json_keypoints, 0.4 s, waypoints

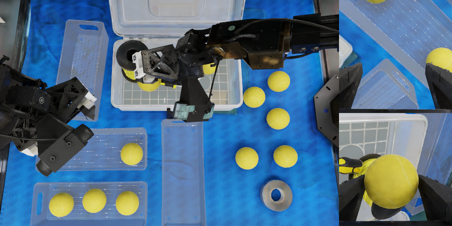R 57 54 129, -2 60 -80, -16 78 60, 52. L -61 197 154, -14 -21 -97, -69 73 -5, 62. Camera -137 10 678, 20 0 -98, 1 -100 0
{"right": {"points": [59.6, -18.8, 225.0, 62.7, 25.4, 107.7, 51.2, 82.0, 151.0]}, "left": {"points": [-43.6, 222.3, 270.0, -89.1, 226.9, 151.8, -32.8, 167.5, 156.2]}}

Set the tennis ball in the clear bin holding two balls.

{"right": {"points": [31.3, -35.5, 249.3, 39.0, 31.6, 144.7, 34.0, 76.3, 194.4]}, "left": {"points": [-8.4, 242.8, 277.8, -55.8, 182.5, 176.7, 22.3, 158.7, 187.8]}}
